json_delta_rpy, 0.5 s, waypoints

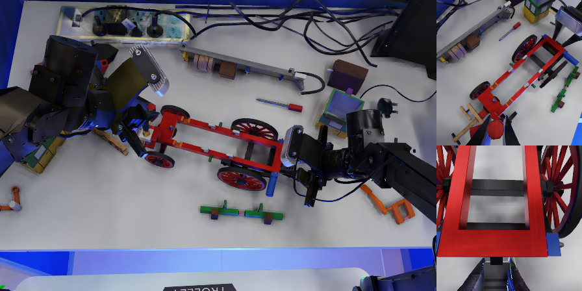R 280 -186 43, 22 67 -71, 95 -30 0, 22. L 313 71 232, 34 -62 -71, -87 -49 1, 13. Camera -4 10 856, 38 -7 -92, -4 -100 6

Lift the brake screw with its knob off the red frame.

{"right": {"position": {"x": 0.0, "y": -0.1, "z": 0.0}, "rotation": {"roll": 0.0, "pitch": 0.0, "yaw": 0.1}, "grip": 0.00}, "left": {"position": {"x": 22.2, "y": 3.2, "z": 1.4}, "rotation": {"roll": 0.1, "pitch": -0.1, "yaw": 0.2}, "grip": 0.00}}
